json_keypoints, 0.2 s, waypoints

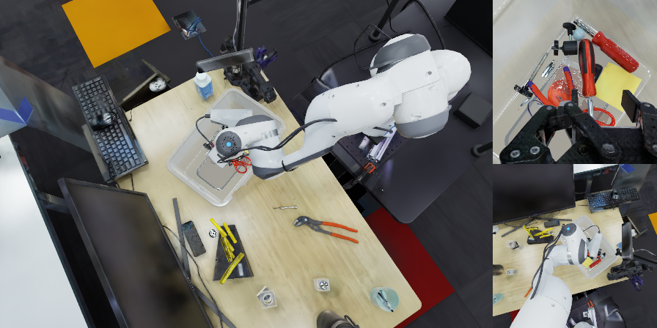R 474 -259 124, -27 -27 -93, -76 65 3, 56. Camera 719 84 1252, -18 -22 -96, -77 64 0
{"arm": {"points": [506.1, -226.9, 235.1, 502.6, -283.7, 122.8, 445.2, -234.0, 125.1]}}

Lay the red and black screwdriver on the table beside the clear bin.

{"arm": {"points": [502.7, -238.4, 220.5, 502.9, -298.0, 109.7, 443.6, -250.8, 110.0]}}
